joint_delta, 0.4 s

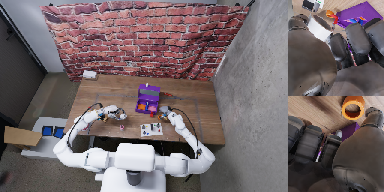R joints -41 -56 -37 -115 -36 -15 33, 536 -170 60, 1 0 -100, -100 -5 -1, 61, tips -68 -129 235, -64 -201 236, -28 -144 134, -8 -148 132, 10 -153 129. L joints 53 67 23 -91 -11 -46 -21, 432 172 176, -23 -65 -73, 94 -35 1, 43, tips -70 140 220, -71 195 220, -32 146 134, -10 144 129, 6 152 117. Camera -191 -40 1440, 56 3 -83, 8 -100 2

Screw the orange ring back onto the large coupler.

R500508492511493497497504t500500500i500500500 L500500500500500500500457t500500500i500500500m500500500
